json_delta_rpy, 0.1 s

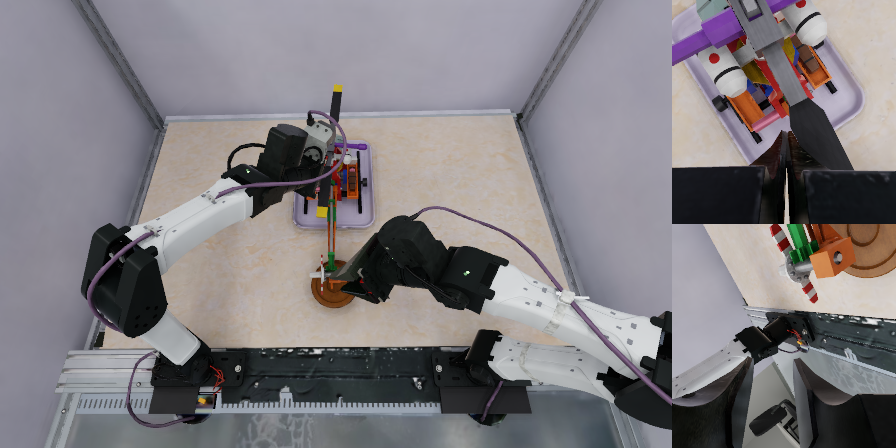R 134 -13 201, 34 67 -66, -41 -53 -74, 34. L 388 41 174, 67 -44 -60, -55 -83 -1, 0. Camera -114 -18 855, 49 2 -87, 0 -100 -2

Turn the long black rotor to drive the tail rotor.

{"left": {"position": {"x": -2.2, "y": -12.4, "z": 0.1}}}
